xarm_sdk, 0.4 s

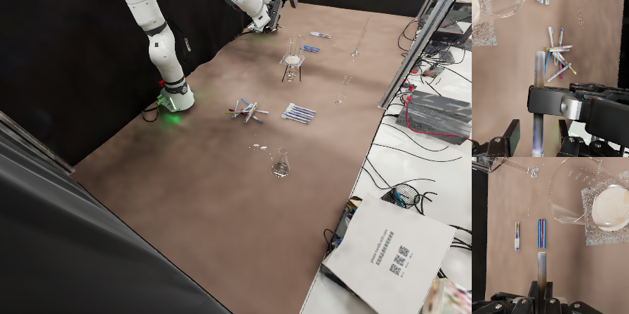R 318 -10 304, 12 75 -65, 1 -66 -75, 10. L 282 -10 297, 2 -75 -66, 1 -66 75, 44. Camera 886 -1148 840, -38 45 -81, 82 56 -8
right.set_servo_cartesian([318.1, -10.0, 304.4, -130.8, -5.3, -4.9])
right.set_gripper_position(92)
left.set_servo_cartesian([282.0, -10.1, 297.3, 131.5, -0.2, 1.1])
left.set_gripper_position(423)

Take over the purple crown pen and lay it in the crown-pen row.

right.set_servo_cartesian([317.0, -12.2, 303.1, -131.0, -5.2, -4.9])
right.set_gripper_position(0)
left.set_servo_cartesian([279.6, -8.2, 299.2, 131.4, -0.2, 1.0])
left.set_gripper_position(425)
